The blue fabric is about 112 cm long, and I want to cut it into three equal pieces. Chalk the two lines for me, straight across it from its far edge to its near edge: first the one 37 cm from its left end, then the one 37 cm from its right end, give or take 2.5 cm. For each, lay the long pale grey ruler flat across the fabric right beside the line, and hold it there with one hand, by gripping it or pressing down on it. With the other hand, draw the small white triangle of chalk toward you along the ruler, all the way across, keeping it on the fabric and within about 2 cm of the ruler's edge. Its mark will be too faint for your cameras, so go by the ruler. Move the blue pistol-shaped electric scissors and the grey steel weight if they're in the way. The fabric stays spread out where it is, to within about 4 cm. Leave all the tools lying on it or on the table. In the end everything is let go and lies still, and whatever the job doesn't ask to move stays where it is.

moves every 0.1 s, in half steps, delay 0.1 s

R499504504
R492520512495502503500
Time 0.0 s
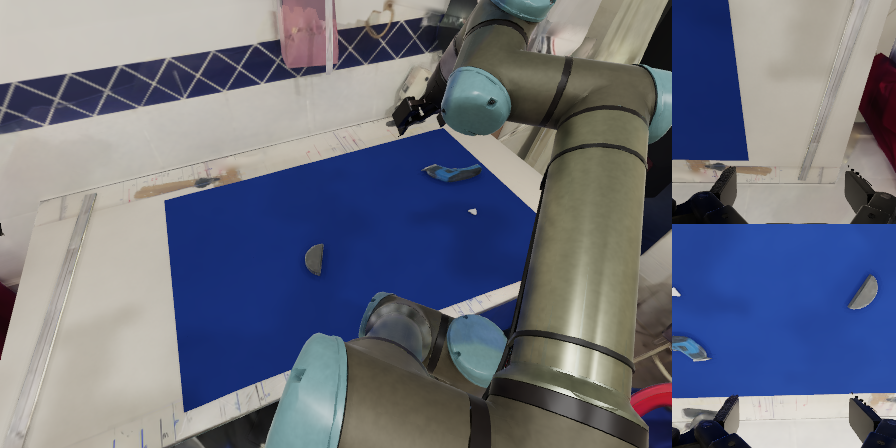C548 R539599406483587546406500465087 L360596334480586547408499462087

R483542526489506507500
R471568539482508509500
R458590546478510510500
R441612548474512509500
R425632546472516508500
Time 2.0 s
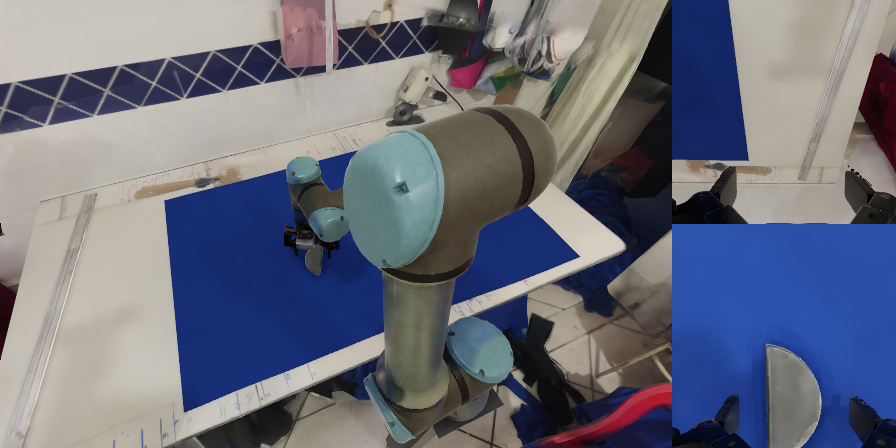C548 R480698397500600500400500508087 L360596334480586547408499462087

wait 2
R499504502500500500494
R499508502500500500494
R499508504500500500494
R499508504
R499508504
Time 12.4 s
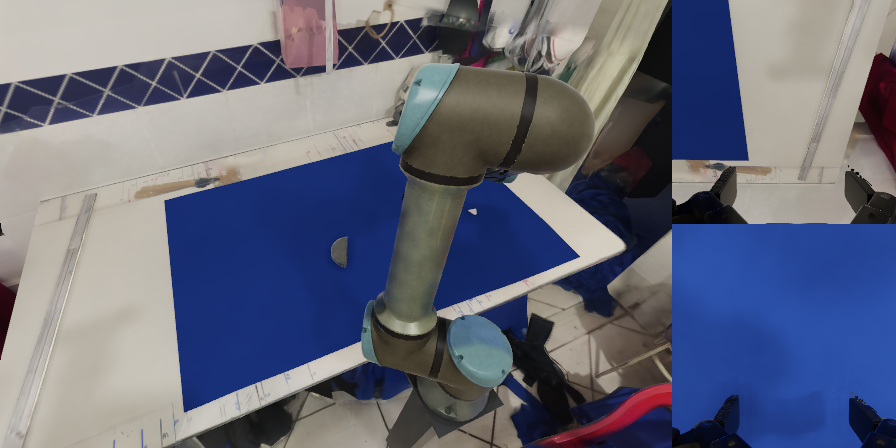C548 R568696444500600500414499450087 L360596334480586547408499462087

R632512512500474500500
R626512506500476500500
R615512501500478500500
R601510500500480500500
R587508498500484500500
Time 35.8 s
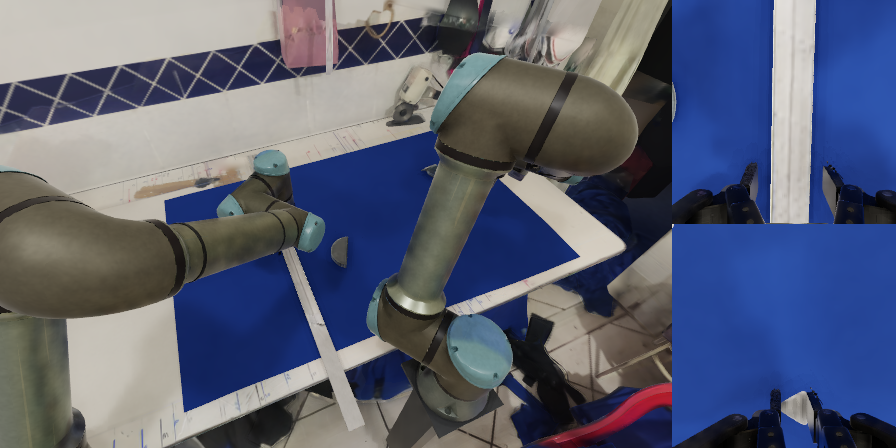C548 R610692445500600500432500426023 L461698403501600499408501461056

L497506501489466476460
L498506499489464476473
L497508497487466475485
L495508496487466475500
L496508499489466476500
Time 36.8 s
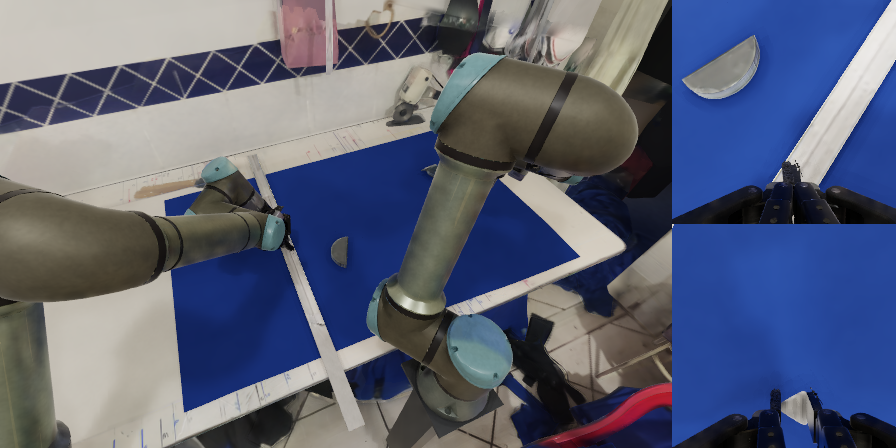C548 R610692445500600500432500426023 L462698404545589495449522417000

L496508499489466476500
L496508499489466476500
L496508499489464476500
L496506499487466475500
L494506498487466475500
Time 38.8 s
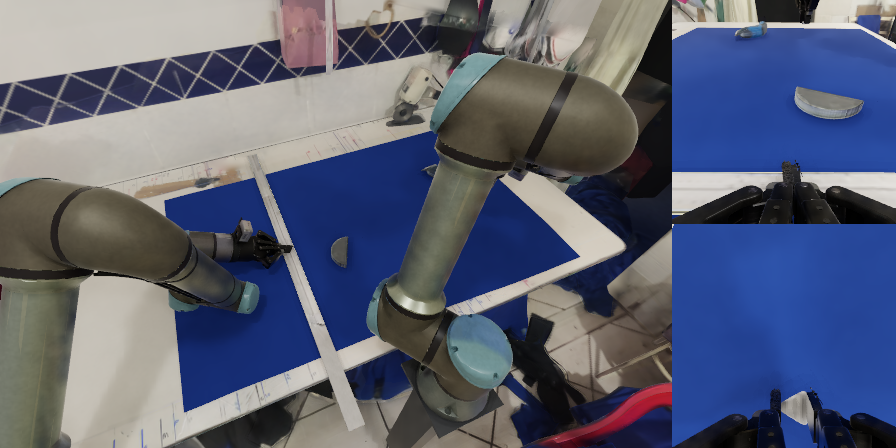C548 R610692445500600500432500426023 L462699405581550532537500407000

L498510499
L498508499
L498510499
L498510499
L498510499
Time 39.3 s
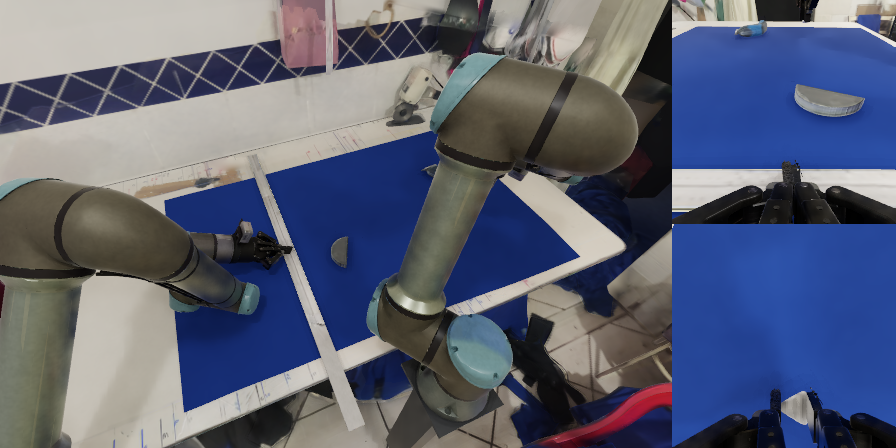C548 R610692445500600500432500426023 L462701405581550532537500407000

L500500500
hold
hold
hold
L501504498
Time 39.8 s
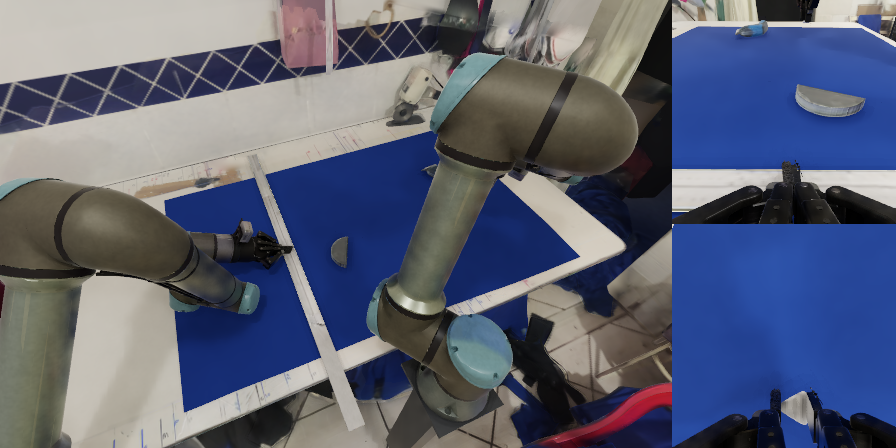C548 R610692445500600500432500426023 L462701405580550533538500407000

L501506498
L501508498
L501508498
L501508498
L501508498
L501506498
L500506500
L500506500
L501506498
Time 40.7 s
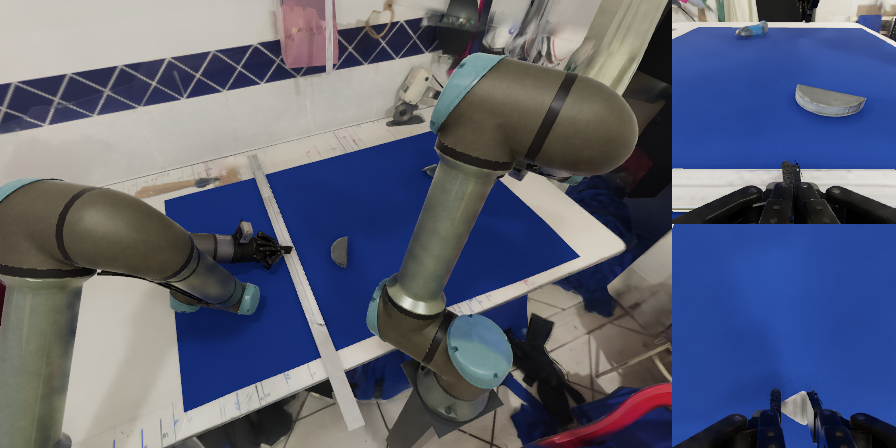C548 R610692445500600500432500426023 L462701405581549533538500407000

L501506498
L501506498
R498500508500498500490 L501506498
R485498529500494500490 L501506498
R464496562500486500490 L501506498
R439494594500478500490 L501506498
R414494620501472498490 L501506498
R385494640499466497490 L501506498
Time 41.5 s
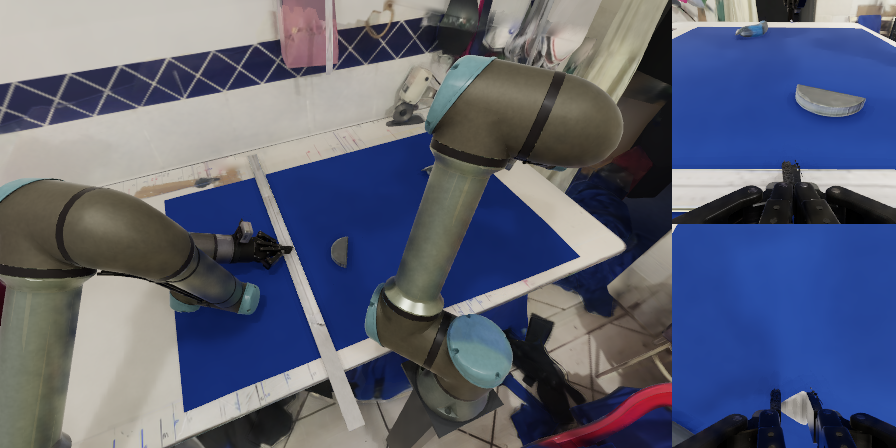C548 R602691457500600500440500420023 L462701405581549533538500407000

R351498652499460497490 L501506498
R317500656498456499490 L501506498
R281504649498454499490 L501506498
R252508636499452497490 L501506498
R224512617499450497490 L501506498
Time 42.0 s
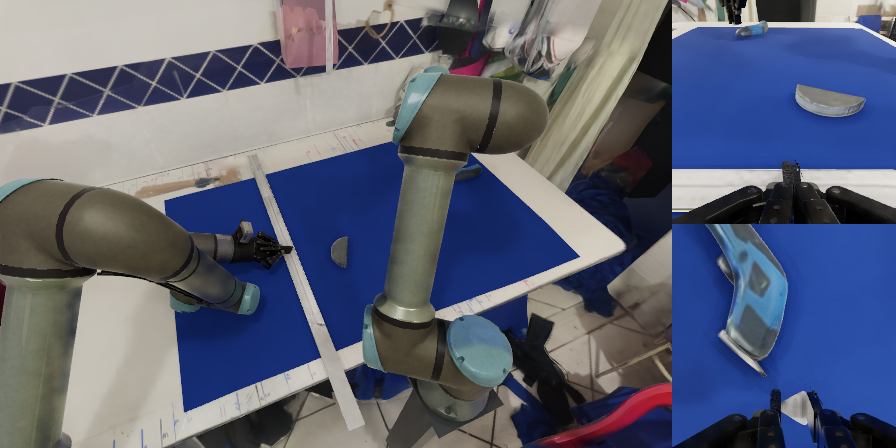C548 R562690492501600499469500405023 L462701405581549533538500407000

R205518590501450498490 L501506498
R194520559499452497490 L501506498
R192524527499454497490 L501506498
R201524498499456497490 L501506498
R219528472500458500490 L501506498
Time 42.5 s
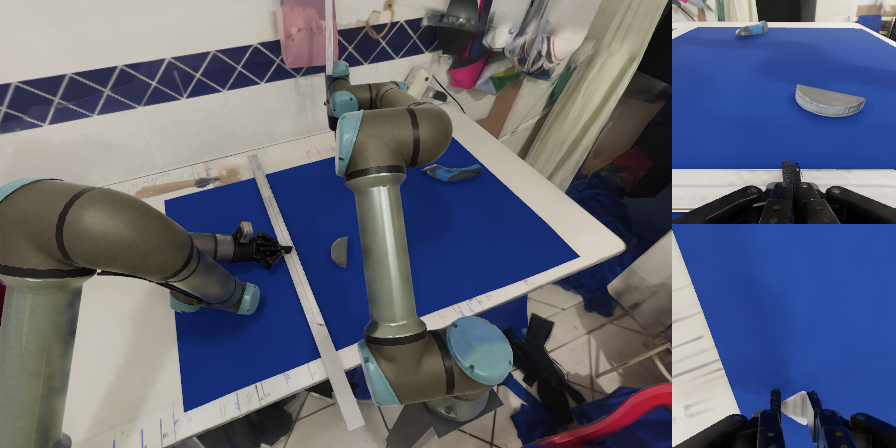C548 R494694508503600500507500400023 L462701405581549533538500407000

R248526454501462498490 L501506498
R283524442501466498490 L501506498
R325520443501474498490 L501506498
R371518451500480500490 L501506498
R422512469498488499490 L501506498
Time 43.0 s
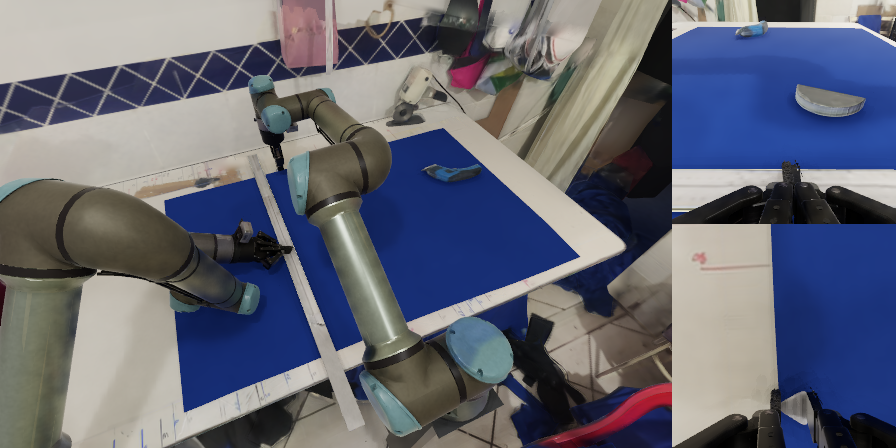C548 R442699497504600502534500406023 L462701405581549533538500407000

R467506485 L501506498
R493502496 L501506498
L501506498
L501506498
L501506498
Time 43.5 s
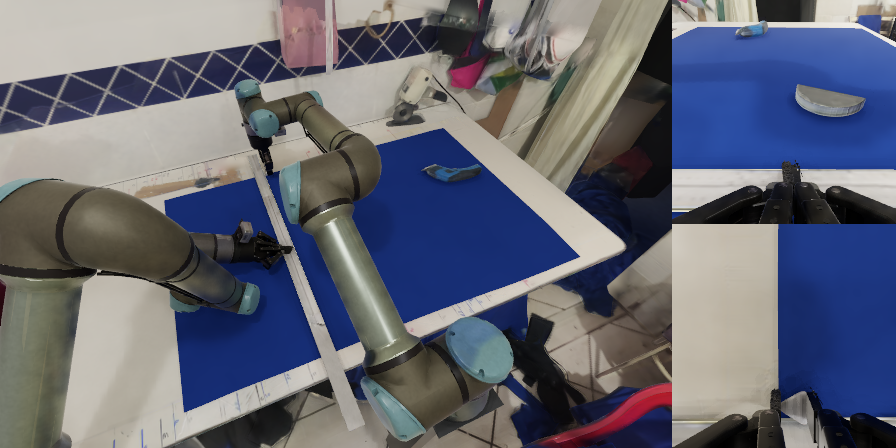C548 R435700494504600501537499407023 L462701405581549533538500407000

L501506498
L501506498
L501506498
L501506498
R499500502 L501506498
R501502504 L501506498
R501502504 L501506498
R503508505 L501506498
R505508506 L501506498
R505508506 L501506498
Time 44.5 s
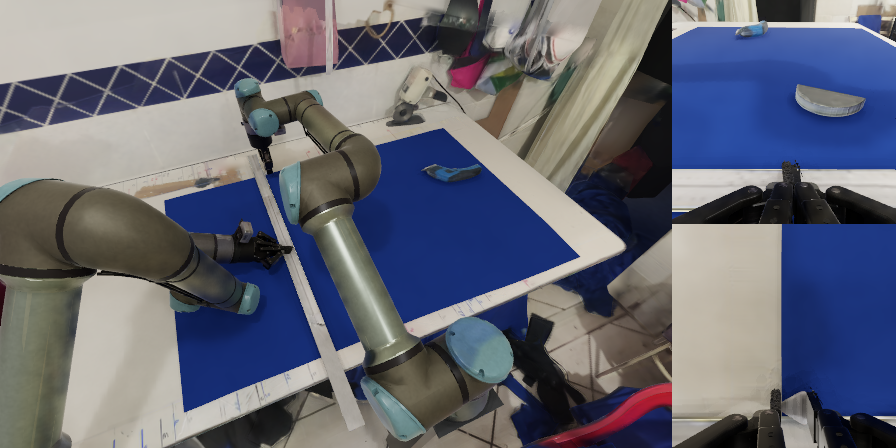C548 R435699495504600501538500407023 L462701405581549533538500407000

R505510504 L501506498
R503508503 L501506498
R503510503 L501506498
R503510503 L501506498
R503512503 L501506498
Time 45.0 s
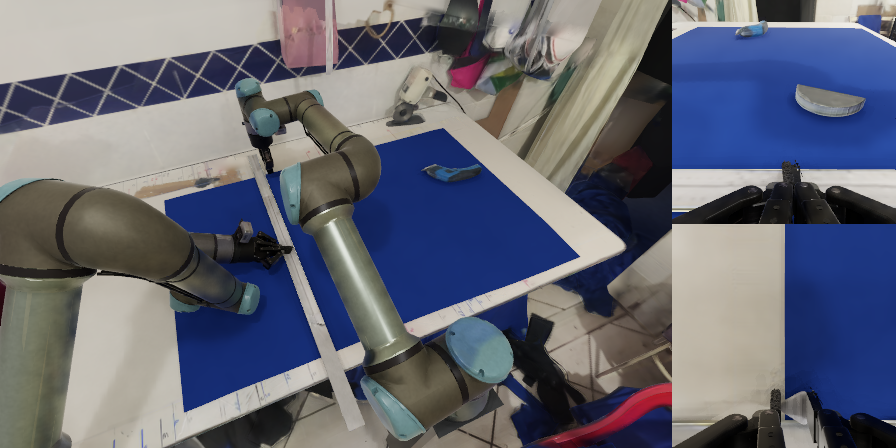C548 R436700496504600501538500407023 L462701405581549533538500407000

R503512503 L501506498
R501512503 L501506498
R503512503 L501506498
R503512503 L501506498
R504510501 L501506498
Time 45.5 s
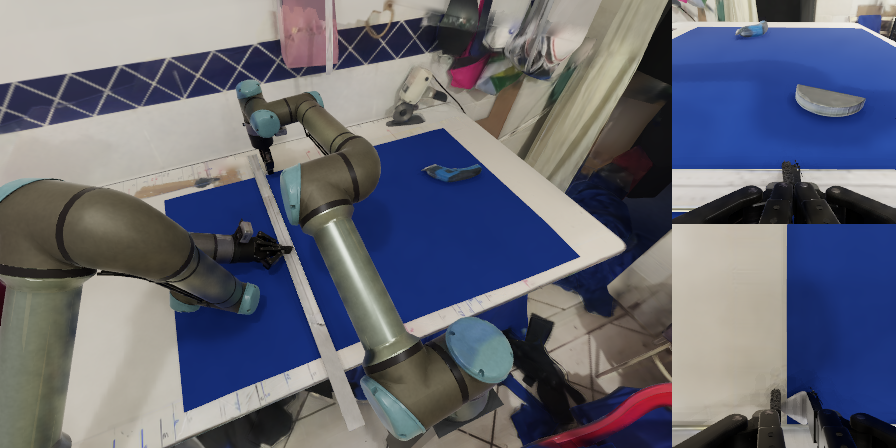C548 R436701496504600501538500407023 L462701405581549533538500407000

R502512501 L501506498
R502510501 L501506498
R502510501 L501506498
R502512501 L501506498
R503510499 L501506498
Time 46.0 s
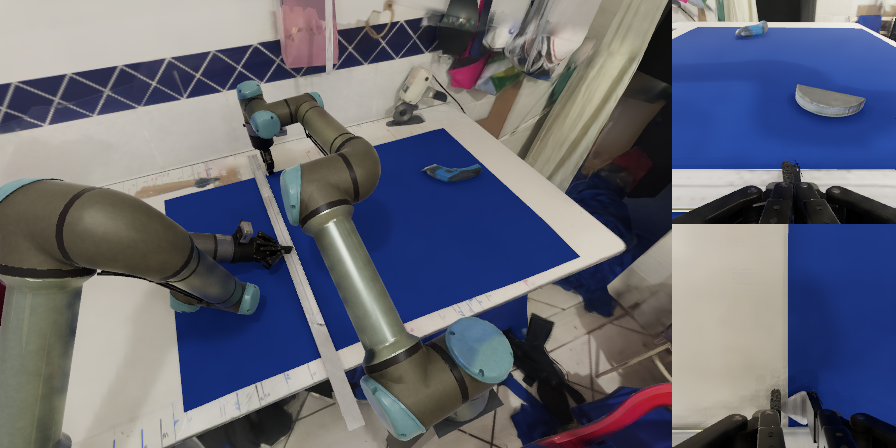C548 R436702497504600501538500407023 L462701405581549533538500407000

R502510501 L501506498
R502510501 L501506498
R502508501 L501506498
R503510499 L501506498
R503512499 L501506498
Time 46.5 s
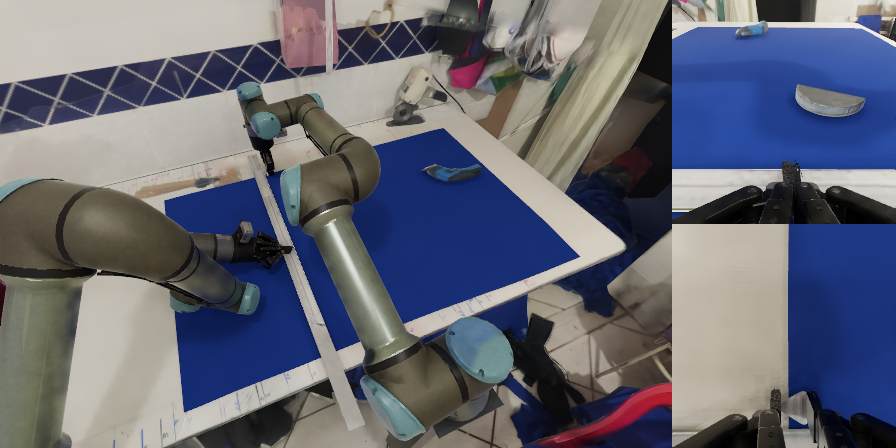C548 R436703497504600502538500407023 L462701405581549533538500407000

R500500500 L501506498
L501506498
L501506498
R501508498 L501506498
R501508498 L501506498
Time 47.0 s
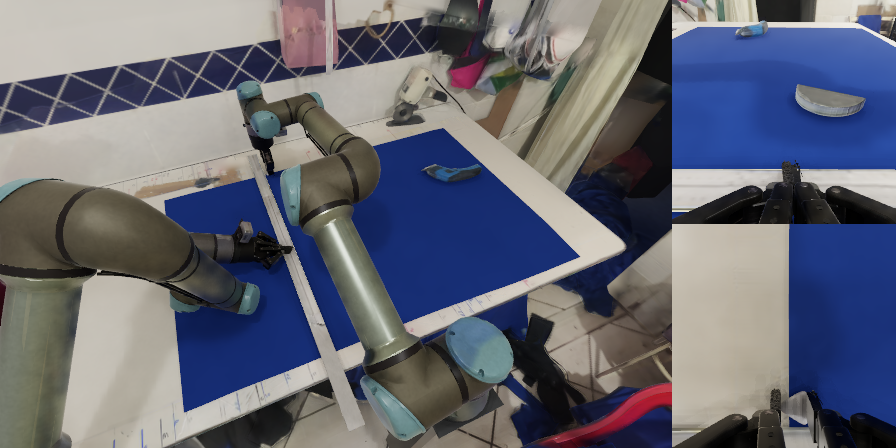C548 R436702497504600501538500407023 L462701405581549533538500407000

R500506500 L501506498
R500506500 L501506498
L501506498
L501506498
L501506498
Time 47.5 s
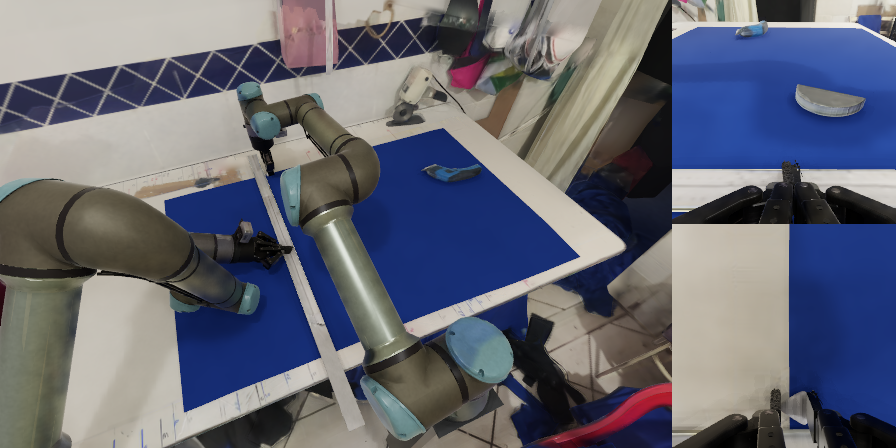C548 R436703497504600501538500407023 L462701405581549533538500407000

L501506498
L501506498
L501506498
L501506498
R503502497 L501506498
R504502495 L501506498
R504500493 L501506498
R502500494 L501506498
R502500494 L501506498
R500500492 L501506498
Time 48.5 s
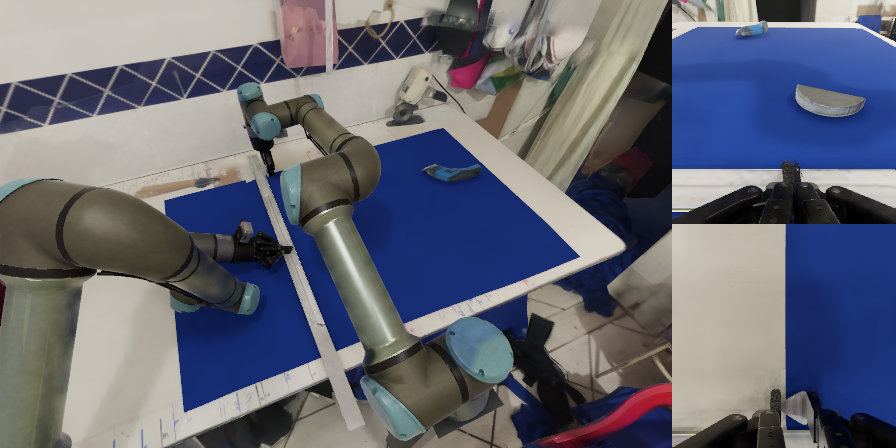C548 R436703496504600501538500407023 L462701405581549533538500407000

R502498488 L501506498
R500498487 L501506498
R502498486 L501506498
R502498486 L501506498
R503498482 L501506498
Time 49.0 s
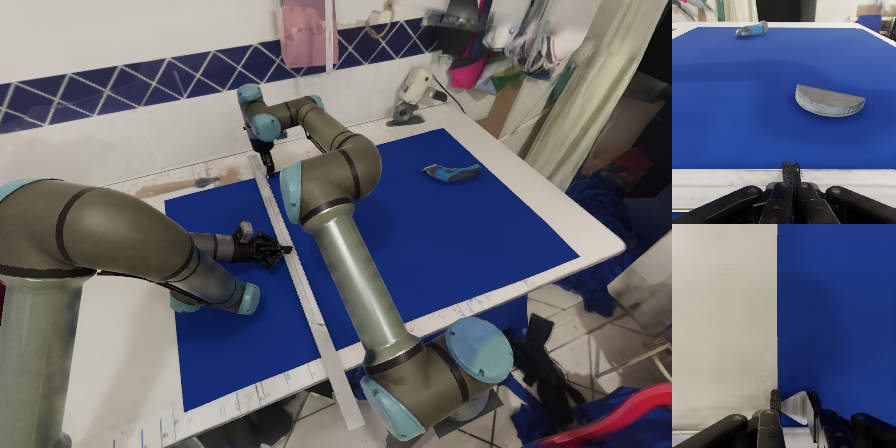C548 R436703494504600501537500407023 L462701405581549533538500407000

R503498482 L501506498
R506498481 L501506498
R509498480 L501506498
R509498478 L501506498
R510496476 L501506498
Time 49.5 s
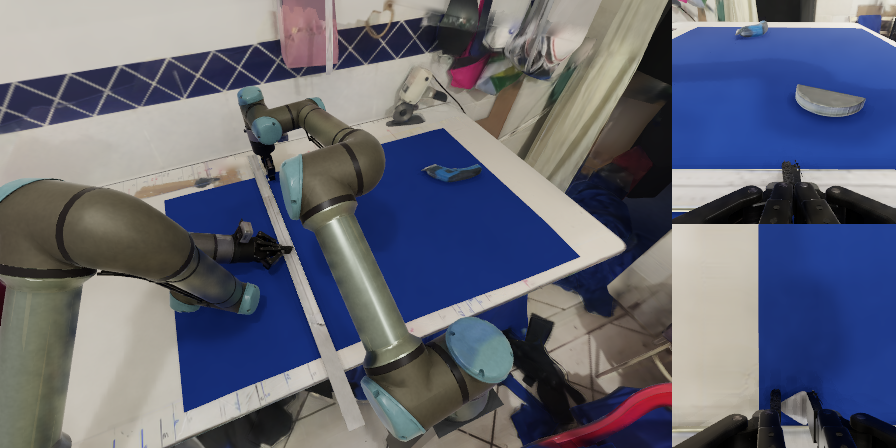C548 R438703490504600501537500407023 L462701405581549533538500407000

R510496474 L501506498
R512496470 L501506498
R512496468 L501506498
R512496468 L501506498
R512496470 L501506498
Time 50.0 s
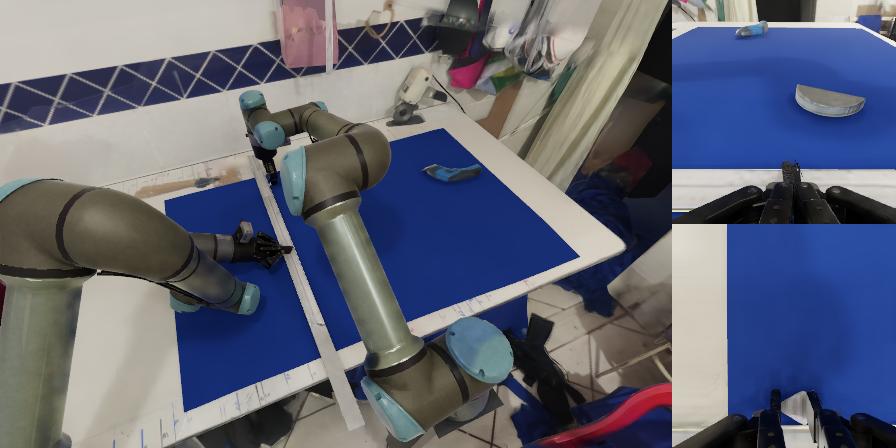C548 R440703483504600501538499407023 L462701405581549533538500407000

R512496470 L501506498
R512496470 L501506498
R510496474 L501506498
R510496476 L501506498
R510496474 L501506498
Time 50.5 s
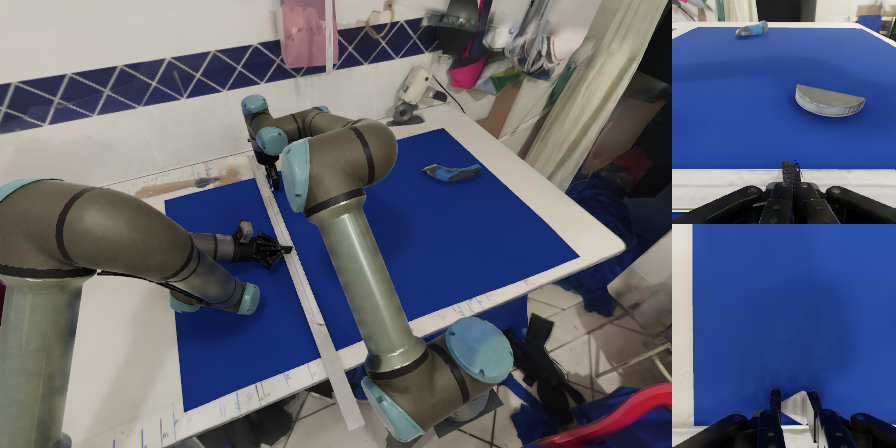C548 R443703477504600501538499407023 L462701405581549533538500407000

R512496470 L501506498
R512496470 L501506498
R512496470 L501506498
R512496470 L501506498
R512496468 L501506498
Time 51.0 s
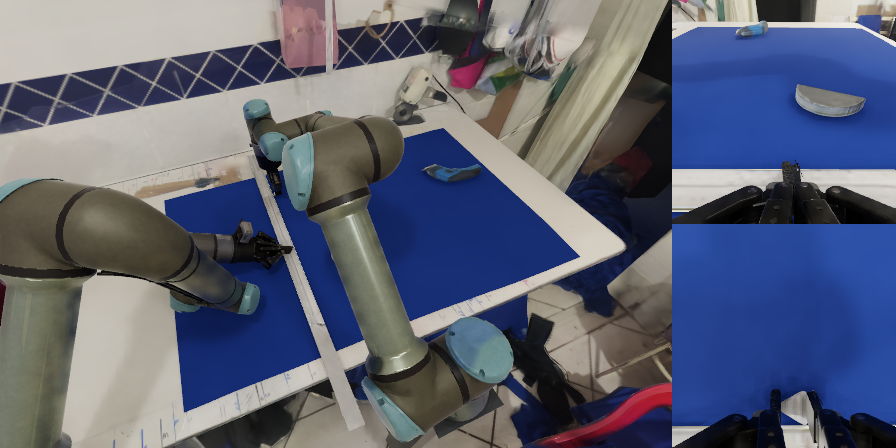C548 R445703470504600501538499407023 L462701405581549533538500407000

R510496476 L501506498
R510496476 L501506498
R510496474 L501506498
R512496468 L501506498
R512496470 L501506498
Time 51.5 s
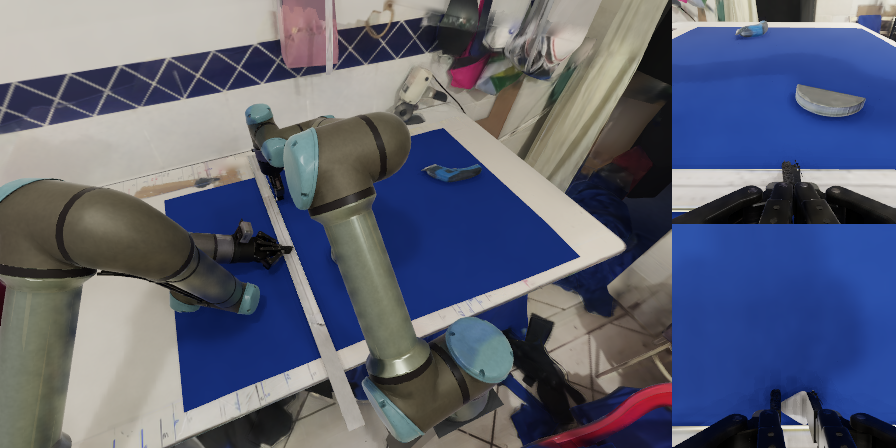C548 R448703464504600501538499407023 L462701405581549533538500407000

R512496470 L501506498
R512496470 L501506498
R512494470 L501506498
R510494476 L501506498
R510494476 L501506498
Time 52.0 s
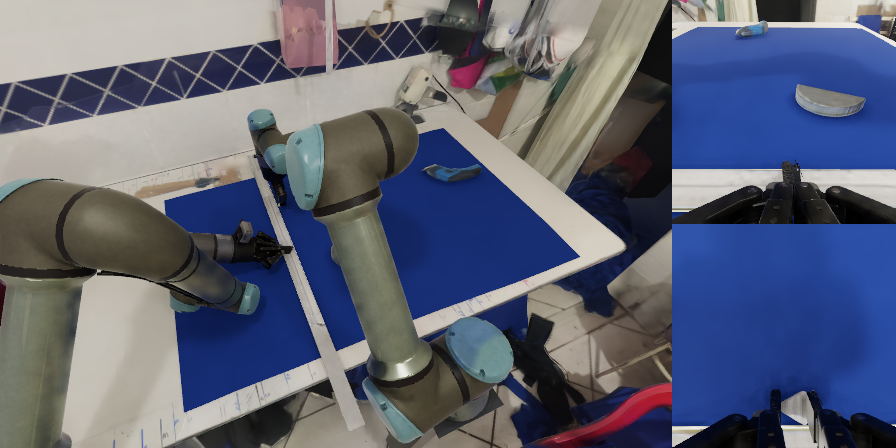C548 R451703457504600501538499407023 L462701405581549533538500407000

R510496476 L501506498
R511496472 L501506498
R511496472 L501506498
R512496470 L501506498
R512496470 L501506498
